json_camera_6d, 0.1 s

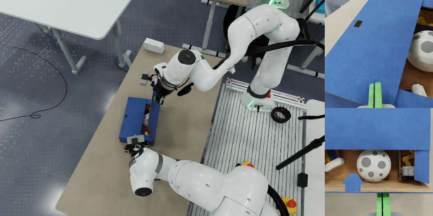R -33 -41 1126, -40 43 81, 12 -85 51, 0. L -139 154 1176, -21 -52 83, 97 -20 12, 0. Camera 1169, 0 -51 -86
{"right": {"position": [-0.033, -0.041, 1.126], "rotation": [-0.910, -0.298, -0.290, 0.119, -0.854, 0.506], "gripper": 0.000}, "left": {"position": [-0.139, 0.154, 1.176], "rotation": [-0.105, -0.829, -0.549, 0.973, -0.201, 0.117], "gripper": 0.000}}

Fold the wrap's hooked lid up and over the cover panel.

{"right": {"position": [-0.057, -0.041, 1.131], "rotation": [-0.920, -0.289, -0.263, 0.124, -0.855, 0.503], "gripper": 0.000}, "left": {"position": [-0.138, 0.158, 1.181], "rotation": [-0.107, -0.834, -0.542, 0.973, -0.200, 0.116], "gripper": 0.000}}
